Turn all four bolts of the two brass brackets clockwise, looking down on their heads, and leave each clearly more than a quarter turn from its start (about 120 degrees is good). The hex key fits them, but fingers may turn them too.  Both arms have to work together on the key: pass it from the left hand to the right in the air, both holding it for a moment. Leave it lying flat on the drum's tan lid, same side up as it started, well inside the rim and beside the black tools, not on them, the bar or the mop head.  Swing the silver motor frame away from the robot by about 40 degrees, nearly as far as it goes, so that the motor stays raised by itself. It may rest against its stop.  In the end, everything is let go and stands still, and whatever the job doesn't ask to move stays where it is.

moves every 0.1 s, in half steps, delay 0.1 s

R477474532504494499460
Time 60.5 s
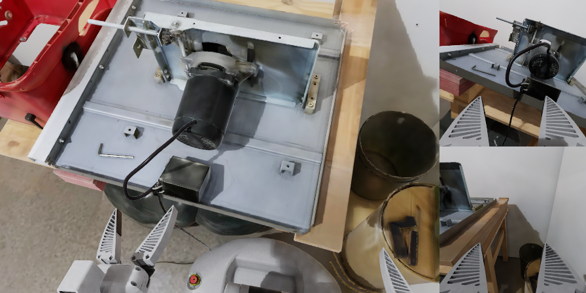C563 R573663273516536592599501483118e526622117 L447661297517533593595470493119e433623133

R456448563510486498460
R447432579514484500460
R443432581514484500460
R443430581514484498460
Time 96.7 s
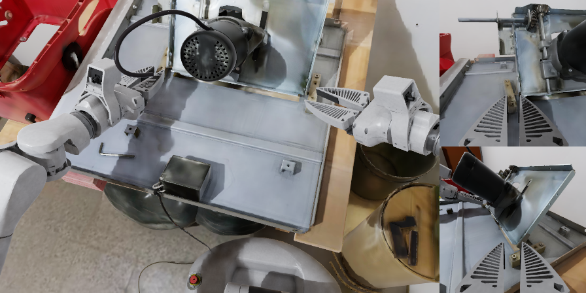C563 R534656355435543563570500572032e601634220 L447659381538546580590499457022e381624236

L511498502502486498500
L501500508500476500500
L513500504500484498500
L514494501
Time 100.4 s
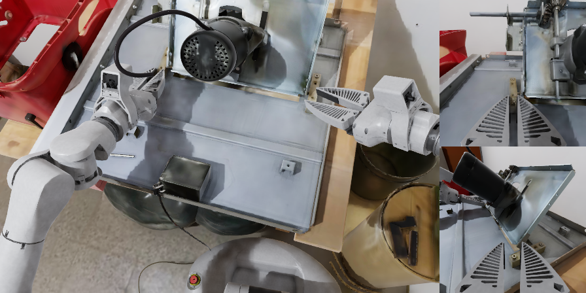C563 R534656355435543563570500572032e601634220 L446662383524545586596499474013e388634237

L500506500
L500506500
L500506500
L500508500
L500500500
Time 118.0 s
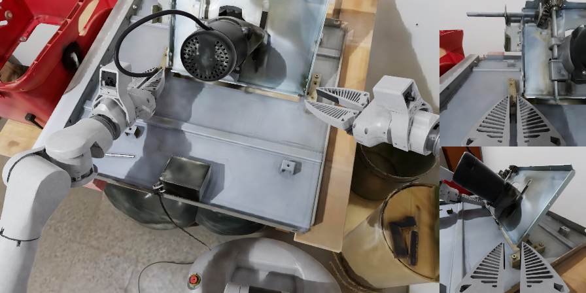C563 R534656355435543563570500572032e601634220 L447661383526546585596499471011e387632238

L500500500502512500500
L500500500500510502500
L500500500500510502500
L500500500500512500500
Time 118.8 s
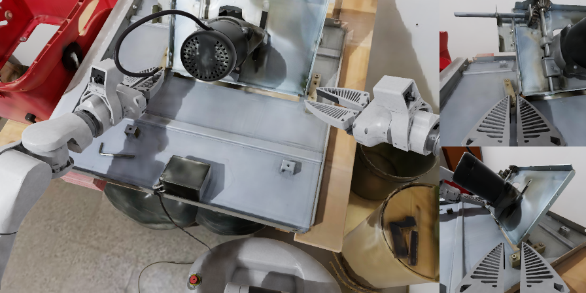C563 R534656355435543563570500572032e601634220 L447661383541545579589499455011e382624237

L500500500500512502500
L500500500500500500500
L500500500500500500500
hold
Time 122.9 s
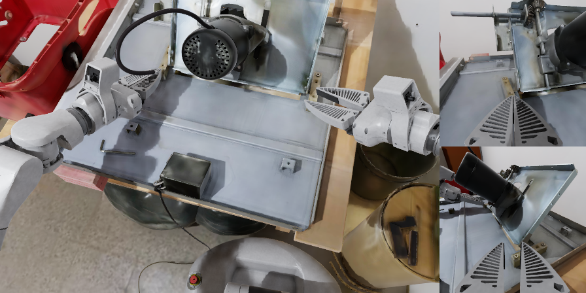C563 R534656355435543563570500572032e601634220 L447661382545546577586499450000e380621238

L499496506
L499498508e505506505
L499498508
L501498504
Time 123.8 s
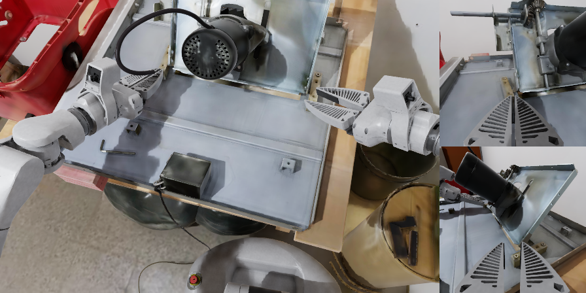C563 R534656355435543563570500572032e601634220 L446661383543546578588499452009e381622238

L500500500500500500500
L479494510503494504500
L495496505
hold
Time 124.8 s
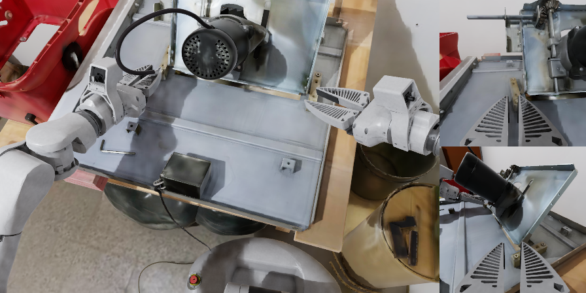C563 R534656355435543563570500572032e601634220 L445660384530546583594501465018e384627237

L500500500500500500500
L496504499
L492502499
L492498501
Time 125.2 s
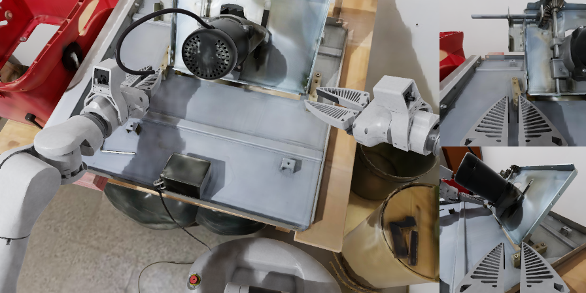C563 R534656355435543563570500572032e601634220 L444660383528546584595500468018e385630237

hold
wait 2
L498494500
L498492500
L502488500
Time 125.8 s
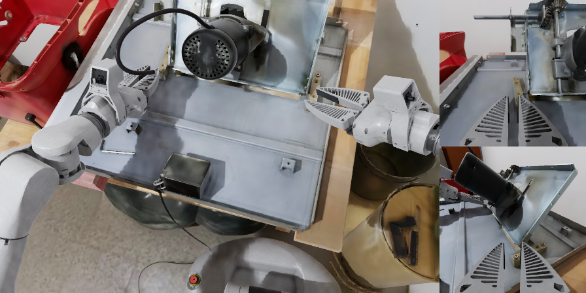C563 R534656355435543563570500572032e601634220 L443660384528546584595501469018e385629237

L504486497
L502488500500498500500
L504496499500494500500
L508498501500490498500
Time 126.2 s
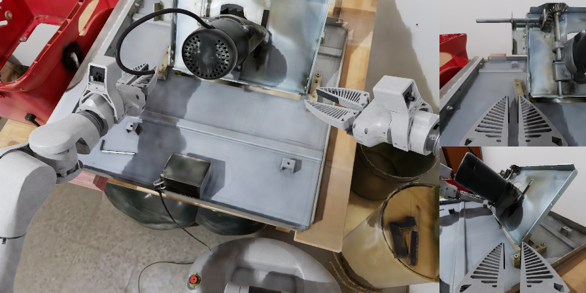C563 R534656355435543563570500572032e601634220 L442658384526546585595501470018e385630237

L512500500500488498500
L514498501502486498500
L518500501502484498500
L518500501500482498500
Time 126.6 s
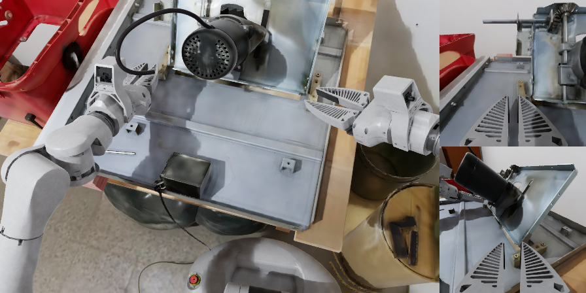C563 R534656355435543563570500572032e601634220 L443658384517545587598501480018e390635239

L518498501500480498500
L520496500501482496500
L520498500501482496500
L514498501502482498500
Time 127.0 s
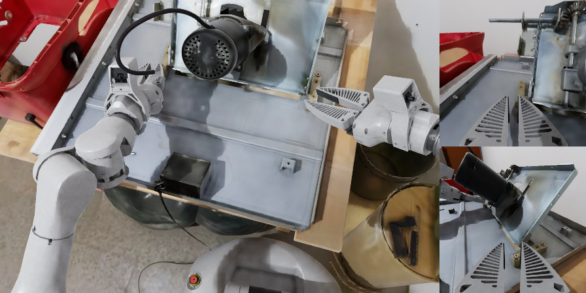C563 R534656355435543563570500572032e601634220 L444659385505545589600500495018e400642242

L515496503502486498500
L511496502500490498500
L507496503500492498500
L506502501
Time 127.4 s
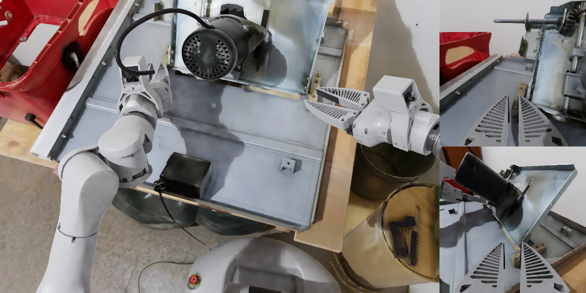C563 R534656355435543563570500572032e601634220 L446658385497545589600499504018e407645244

L504506501
L500504500
hold
hold
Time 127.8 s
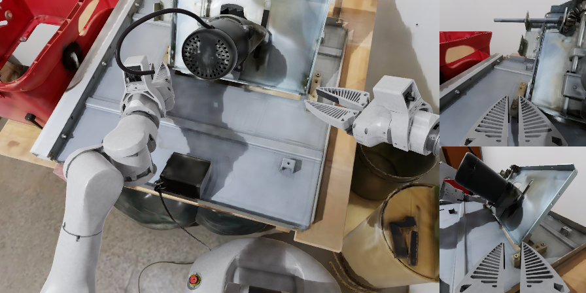C563 R534656355435543563570500572032e601634220 L446659385496545589600499505018e408646244

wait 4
L502502500
L502504498
L502506498
L502504500
hold
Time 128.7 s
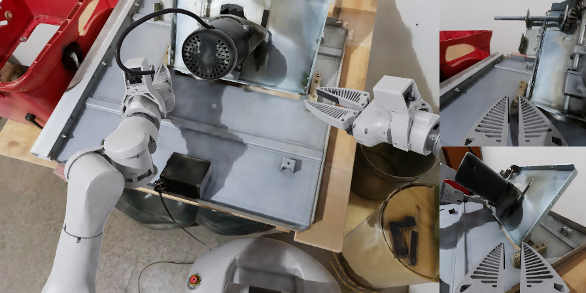C563 R534656355435543563570500572032e601634220 L446660385495545589600499506018e408646244

Le508506497
Le508506497
L504504497
hold
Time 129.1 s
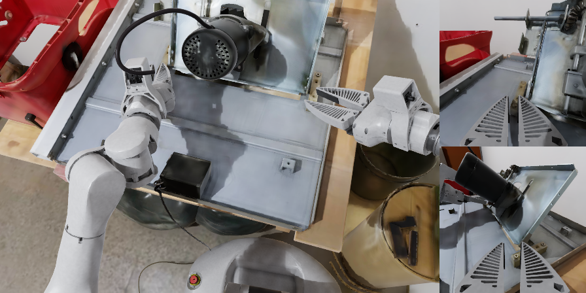C563 R534656355435543563570500572032e601634220 L446660385495545589600499506018e409647244

hold
L502498500
L502496500
L502498500
hold
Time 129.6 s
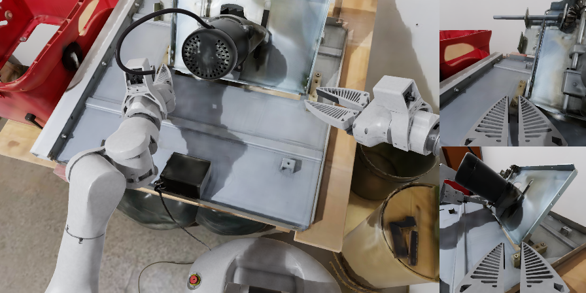C563 R534656355435543563570500572032e601634220 L446660385496545589600499505018e409647244

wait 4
L498502500
L498504500
L500506500
L500506500
L500508500
L498508500
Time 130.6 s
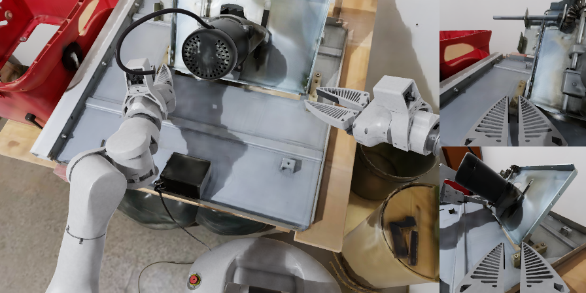C563 R534656355435543563570500572032e601634220 L447660385496545589600499506018e409647243

L498508500e507508495
L498506500e508506497
L504508497
L504506497
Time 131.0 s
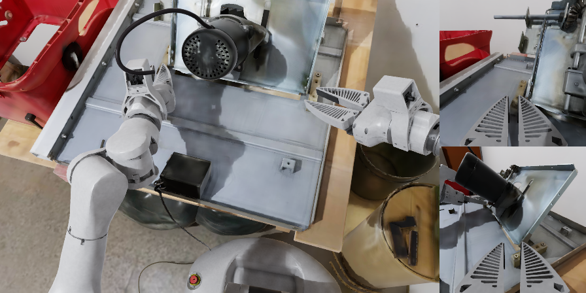C563 R534656355435543563570500572032e601634220 L446661385495545589600499506018e410648243

L504504499
L502504500
L502504500
L502504500
L502504500
L502504500
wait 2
L500502500500500500495
L500500500500500500495
L500500500500500500494
L498500498500500500495
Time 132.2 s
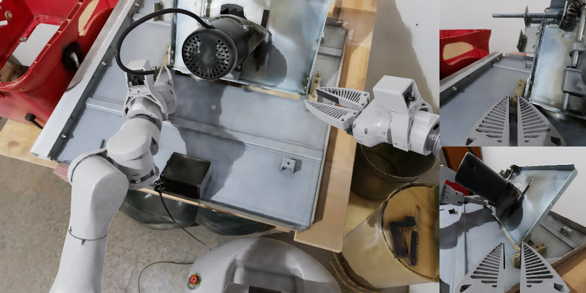C563 R534656355435543563570500572032e601634220 L447661385496545589600499505013e410648243

hold
L494500499
L494500499
L496500499
L496500499
L494500499
L494500499
L496500499
L496500499
L494500499
L494500499
L496500499
L496500499
L496500499500502502500
L496500499
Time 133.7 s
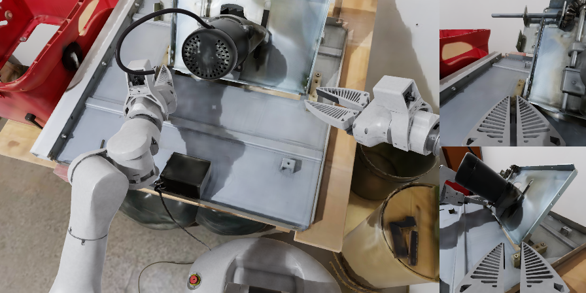C563 R534656355435543563570500572032e601634220 L447661385497545589600499505010e410648243

L494500499500504500500
L496500499500508500500
L496500499500508502500
L494500499500508502500
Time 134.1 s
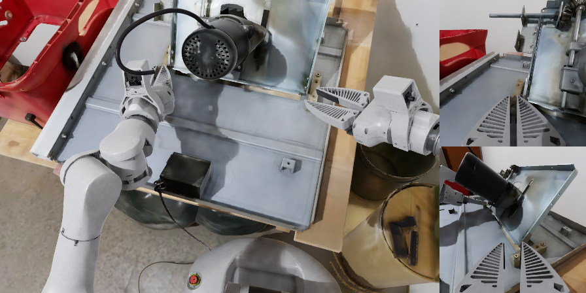C563 R534656355435543563570500572032e601634220 L447661385500545589600499500010e407647242

L494500499500508500500
L494500499500508500500
L496500499500508500500
L496500499500508500500
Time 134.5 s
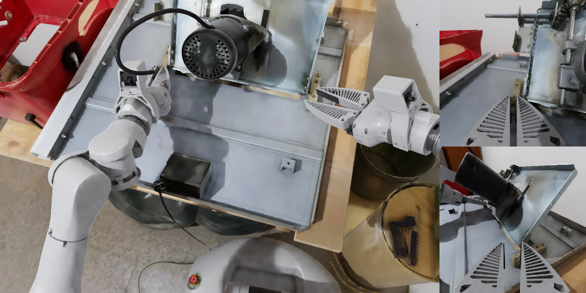C563 R534656355435543563570500572032e601634220 L447661385506545589600499494010e403645241

L494500499500508500500
L494500499500508500500
L496500499500508502500
L496500499500506502500
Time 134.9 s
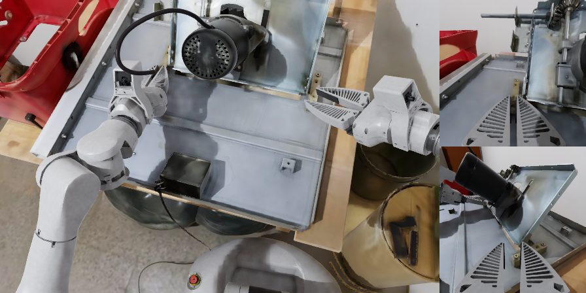C563 R534656355435543563570500572032e601634220 L447661385512545589599499487010e399642240

L494500499500506500500
L496500499500508500500e473478497
L496500499500508500500e473476497
L494500499498508502500
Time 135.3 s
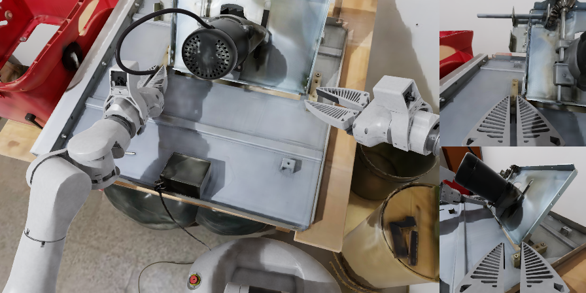C563 R534656355435543563570500572032e601634220 L448661385517544588598499482010e395639239

L494500501498508502500
L496502501500508500500
L496502499500508500500
L494500499500508500500
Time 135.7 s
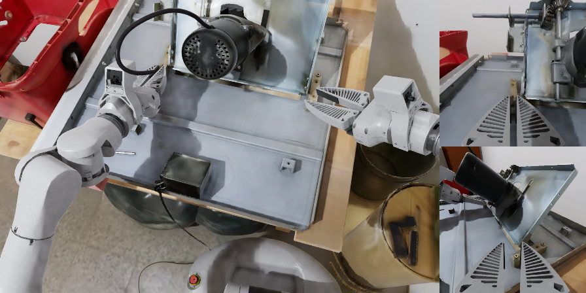C563 R534656355435543563570500572032e601634220 L448661385522545587597499476010e391636239

L496500501500508502500
L496502501500508502500
L494500501500508500500
L494500499500508500500
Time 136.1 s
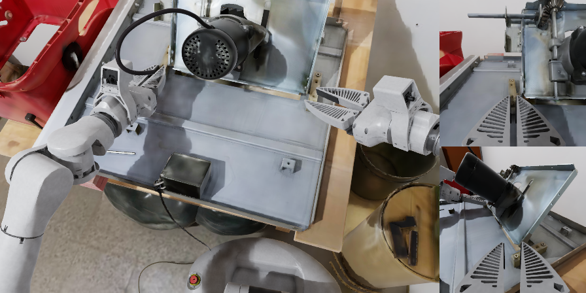C563 R534656355435543563570500572032e601634220 L448661385528545585595499470010e388632238

L496502499500508502500
L496502501500506502500
L494500501500506500500
L494500501
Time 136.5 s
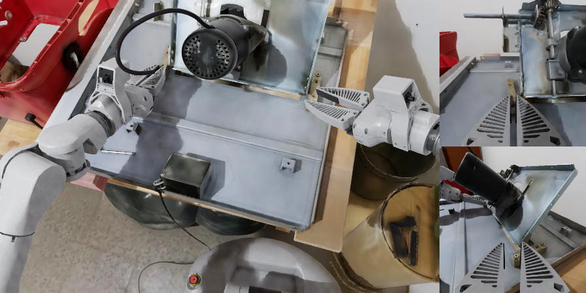C563 R534656355435543563570500572032e601634220 L448661385532545583593499464010e386630238

L494502501500502502500
L496502501
L496500501
L496500501
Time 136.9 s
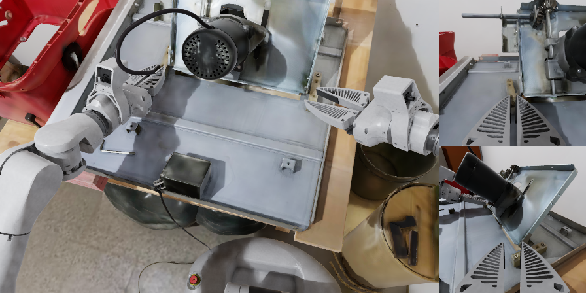C563 R534656355435543563570500572032e601634220 L448661385534545583593499463010e385629238

L496502501
L496502501
L494500501
L494500501
L496502501
L496502501500500500511
L494500501500500500511
L494500501500500500508
L496498501
L496496503
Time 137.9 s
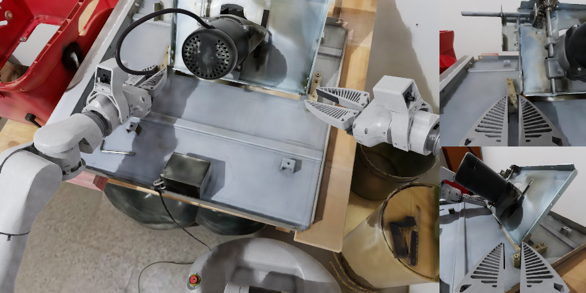C563 R534656355435543563570500572032e601634220 L448662385534545582593499462019e385628238

L496496503
L496492503
L498488502
L498486500
L498484500
L498488502500496502500
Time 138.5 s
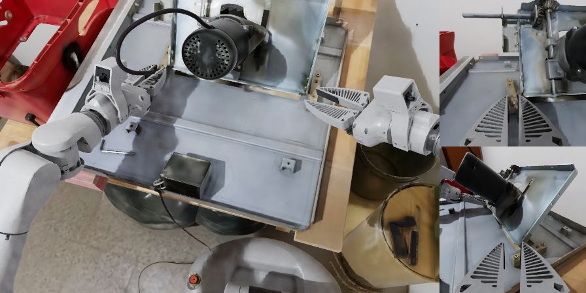C563 R534656355435543563570500572032e601634220 L447661385534545582593499462019e385628238

L498492502500494502500
L504494499502492500500
L504496499502488498500
L504498497500484498500
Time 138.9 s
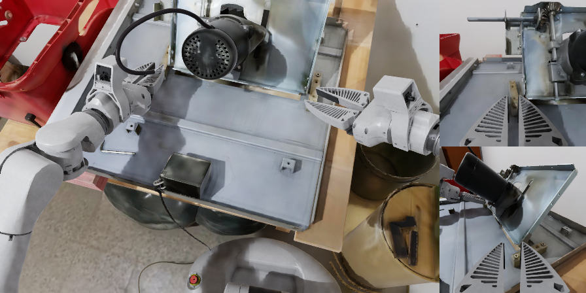C563 R534656355435543563570500572032e601634220 L446659385529545585595500467019e387630239

L504498497500482500500
L506494499500480500500
L508496501500480498500
L510496500502482498500
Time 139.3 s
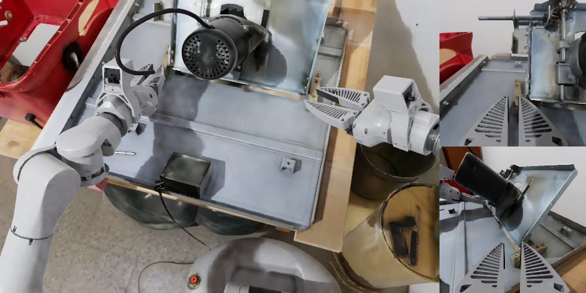C563 R534656355435543563570500572032e601634220 L445660385518545587598500479019e392636239

L510496498502482498500
L506494499500480498500
L504494501500480498500
L506492501502484500500
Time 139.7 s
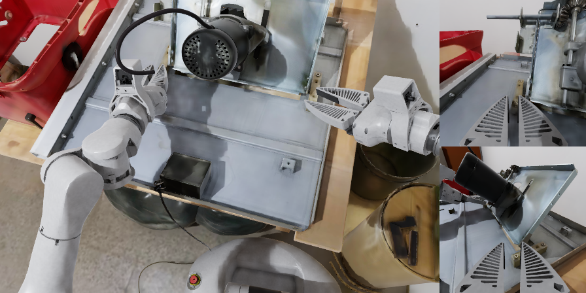C563 R534656355435543563570500572032e601634220 L446660385506545589600500494019e400643241

L504494501502486500500
L502492502502490500500
L502492502502492498500
L498498502
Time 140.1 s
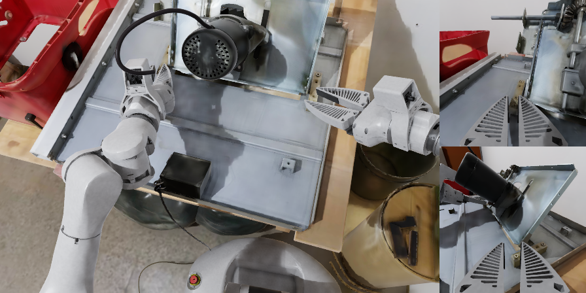C563 R534656355435543563570500572032e601634220 L447660385497545589600499504019e408646243

L498504502
L496506501
L498508500
L498506500e511508496
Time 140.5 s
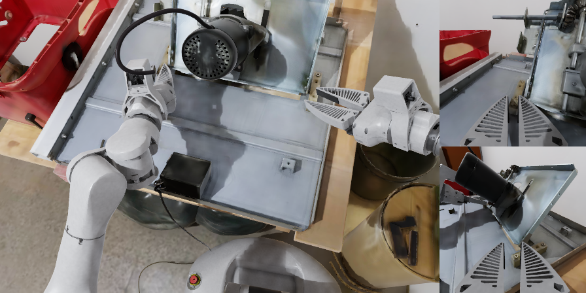C563 R534656355435543563570500572032e601634220 L447661385496545589600499505019e409647243

L496504501e514510498
L500500500
L500500500
L494490503
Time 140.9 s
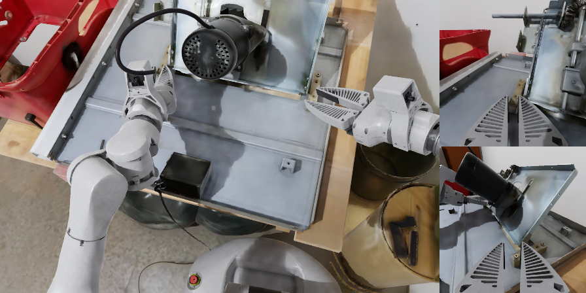C563 R534656355435543563570500572032e601634220 L447661385496545589600499505019e409648243

L496488503
L498492500
L500494500
L500496500
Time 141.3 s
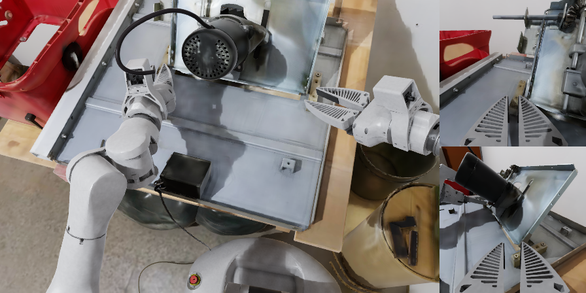C563 R534656355435543563570500572032e601634220 L447660385496545589600499505019e410647243

L500496500
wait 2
L500498500
hold
L500500500500500500495
L500500500500500500495
L500500500500500500493
L500500500500500500495
hold
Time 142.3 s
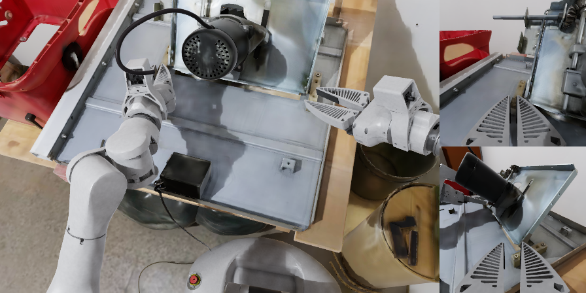C563 R534656355435543563570500572032e601634220 L447660385496545589600499505012e410647243

hold
hold
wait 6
L500500500500500500510
L500500500500500500510
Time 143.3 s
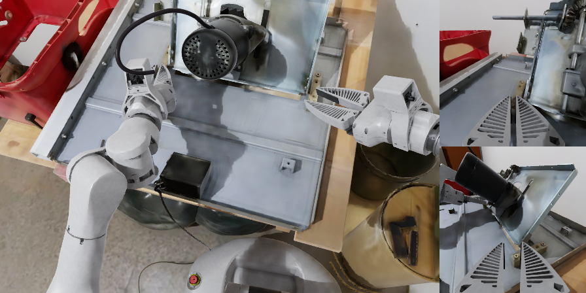C563 R534656355435543563570500572032e601634220 L447660385496545589600499505009e410647243

L500500500500500500507
hold
hold
hold
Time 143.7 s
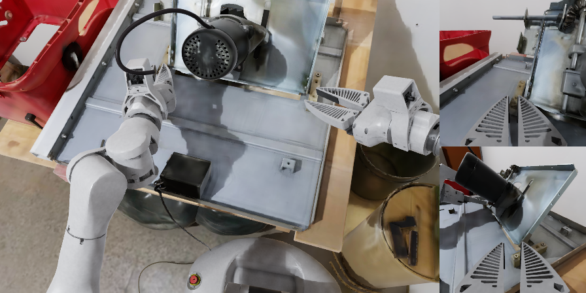C563 R534656355435543563570500572032e601634220 L447660385496545589600499505016e410647243

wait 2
L502502500
L502504500
L502504500
L502504500
L502504500
L502502500500500500495e509508494
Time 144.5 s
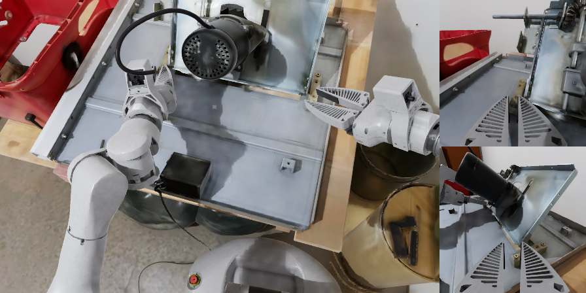C563 R534656355435543563570500572032e601634220 L447661385496545589600499505016e410647243

L502502500500500500495e509506496
L506502499500502498494
hold
hold
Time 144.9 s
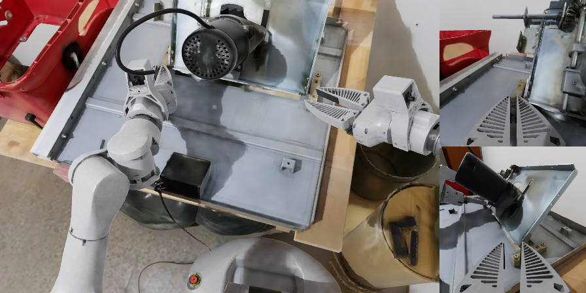C563 R534656355435543563570500572032e601634220 L447661385496544589600499505008e411648243

hold
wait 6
L500502498500500500509
L500502498500500500509
L500502500500500500506
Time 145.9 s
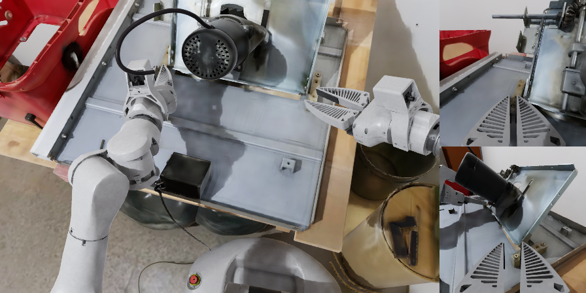C563 R534656355435543563570500572032e601634220 L447661385496544589600499505010e411648243

hold
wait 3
L500502500
hold
hold
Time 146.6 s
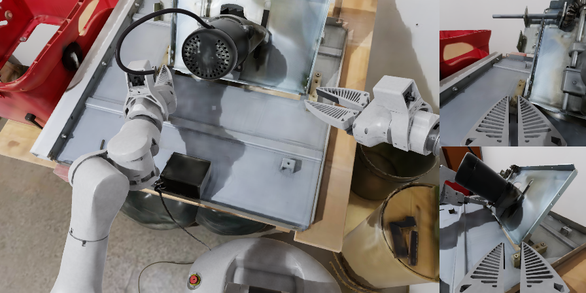C563 R534656355435543563570500572032e601634220 L447661385496544589600499505015e411648243

hold
hold
L502500500500500500495
L502500500500500500495
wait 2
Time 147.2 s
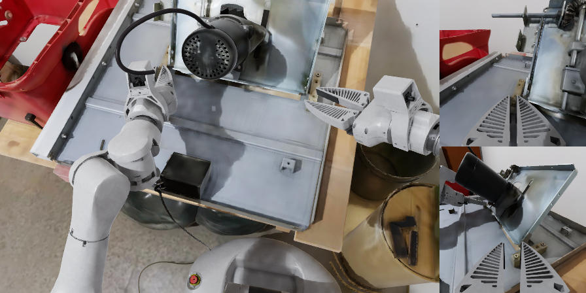C563 R534656355435543563570500572032e601634220 L447661385496544589600499505011e410648242

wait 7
L498500500500502500500
L498500500500504500500
L498500500500506500500
L498500500500508500500
